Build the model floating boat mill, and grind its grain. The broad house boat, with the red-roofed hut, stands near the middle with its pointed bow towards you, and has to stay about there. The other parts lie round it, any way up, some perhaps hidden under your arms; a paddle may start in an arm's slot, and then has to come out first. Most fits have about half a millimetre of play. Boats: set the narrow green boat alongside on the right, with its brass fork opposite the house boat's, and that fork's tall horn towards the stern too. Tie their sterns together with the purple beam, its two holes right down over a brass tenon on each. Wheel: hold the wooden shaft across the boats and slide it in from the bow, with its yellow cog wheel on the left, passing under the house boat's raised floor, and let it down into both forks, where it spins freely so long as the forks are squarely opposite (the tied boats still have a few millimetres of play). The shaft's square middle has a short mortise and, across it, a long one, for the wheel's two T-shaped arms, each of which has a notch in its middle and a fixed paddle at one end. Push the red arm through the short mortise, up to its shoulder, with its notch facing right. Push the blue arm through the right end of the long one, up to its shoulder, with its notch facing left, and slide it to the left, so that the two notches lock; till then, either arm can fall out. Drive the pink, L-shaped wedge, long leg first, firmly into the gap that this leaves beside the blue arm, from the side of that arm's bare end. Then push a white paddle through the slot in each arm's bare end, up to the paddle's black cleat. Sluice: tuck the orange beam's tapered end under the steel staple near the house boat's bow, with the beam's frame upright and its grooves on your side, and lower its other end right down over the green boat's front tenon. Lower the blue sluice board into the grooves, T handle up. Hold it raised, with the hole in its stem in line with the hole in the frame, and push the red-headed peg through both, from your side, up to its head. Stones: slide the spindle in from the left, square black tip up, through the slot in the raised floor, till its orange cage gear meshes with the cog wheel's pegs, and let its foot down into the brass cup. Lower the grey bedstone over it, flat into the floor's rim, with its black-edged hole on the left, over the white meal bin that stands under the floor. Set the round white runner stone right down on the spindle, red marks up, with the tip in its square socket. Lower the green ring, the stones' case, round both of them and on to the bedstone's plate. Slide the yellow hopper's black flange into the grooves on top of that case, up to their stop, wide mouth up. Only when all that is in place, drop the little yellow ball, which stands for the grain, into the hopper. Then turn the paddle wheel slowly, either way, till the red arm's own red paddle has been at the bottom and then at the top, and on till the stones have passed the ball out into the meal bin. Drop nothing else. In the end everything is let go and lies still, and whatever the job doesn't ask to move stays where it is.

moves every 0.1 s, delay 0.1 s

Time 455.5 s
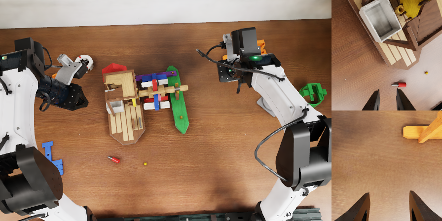C568 R557698367497589545598495517037 L444684326541591508588463470017

R527492537504498504500 L497530483489489490500
R524494533504498504500 L498530484489489490500
R519495528504498504500 L500529485489490490500
R516495524504497504500 L501526485489491490500
R513494522504497503500 L501522488491492492500
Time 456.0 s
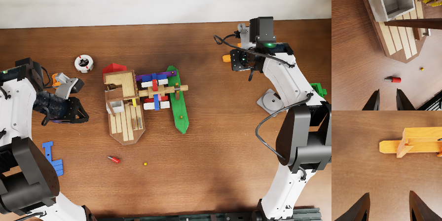C568 R566701376496589545599497515037 L443695320549587501586452485017

R510492519504497503500 L501516491494493493500
R506493517504497503500 L501510495496495495500
R504494516504497503500 L501505497497496496500
R503496516504497502500 L501504499498497497500
R504496516505498502500 L501504499498497497500
